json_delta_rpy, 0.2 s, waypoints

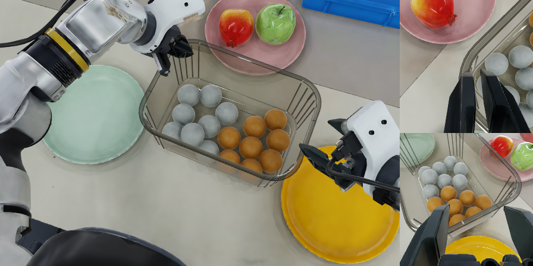R 313 -130 168, 44 72 -53, 85 -52 -1, 51. L 414 97 122, 39 -46 -80, -75 -66 1, 7. Camera 68 -43 695, 35 12 -93, 33 -94 0

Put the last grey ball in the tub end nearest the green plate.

{"right": {"position": {"x": 1.2, "y": -31.4, "z": 12.3}, "rotation": {"roll": 1.8, "pitch": -1.9, "yaw": -2.9}, "grip": 0.63}, "left": {"position": {"x": -0.1, "y": -0.2, "z": 0.2}, "rotation": {"roll": 0.1, "pitch": 0.1, "yaw": 0.2}, "grip": 0.00}}
